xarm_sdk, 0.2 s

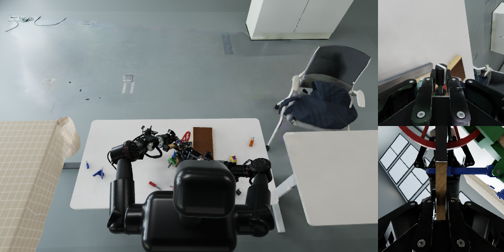R 421 78 197, 58 79 -17, -65 34 -68, 17. L 528 90 93, 53 -49 -69, 65 -30 70, 19. Camera -134 13 1267, 54 -1 -84, 1 -100 2
right.set_servo_cartesian([420.9, 78.3, 196.7, -103.9, 45.7, -46.4])
right.set_gripper_position(162)
left.set_servo_cartesian([528.3, 89.5, 93.3, 134.6, 9.2, 56.2])
left.set_gripper_position(182)

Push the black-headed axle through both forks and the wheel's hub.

right.set_servo_cartesian([422.6, 77.1, 195.8, -104.0, 45.5, -46.9])
right.set_gripper_position(0)
left.set_servo_cartesian([523.5, 82.5, 93.1, 129.4, 6.9, 53.4])
left.set_gripper_position(0)
